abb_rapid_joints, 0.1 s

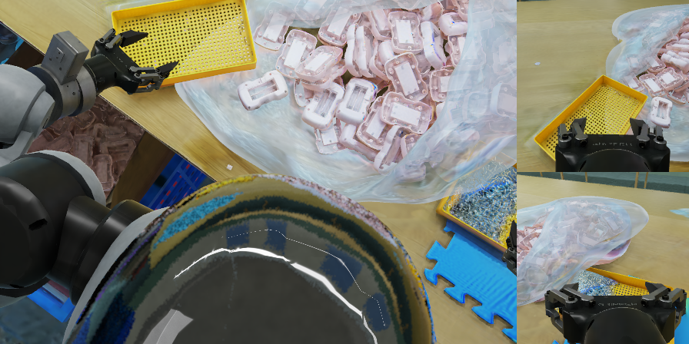R joints -122 74 72 136 21 -33 -36, 296 -343 153, 78 20 -59, 24 -97 -1, 102. L joints 127 -66 -69 -137 -25 38 27, 298 317 129, 71 -22 -67, -31 -95 -1, 69. Camera 40 13 1030, 16 8 -98, 44 -90 0
T_ROB_R: MoveAbsJ [-121.6,73.5,71.5,135.7,20.6,-33.2,-36.4], vmax, fine, tool0;
T_ROB_R: g_MoveTo 101.8;
T_ROB_L: MoveAbsJ [127.2,-66.1,-68.6,-137.5,-25.4,38.0,26.7], vmax, fine, tool0;
T_ROB_L: g_MoveTo 69.1;

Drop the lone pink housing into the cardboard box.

T_ROB_L: MoveAbsJ [129.0,-53.4,-62.7,-139.6,-35.6,41.6,12.2], vmax, fine, tool0;
T_ROB_L: g_MoveTo 68.1;
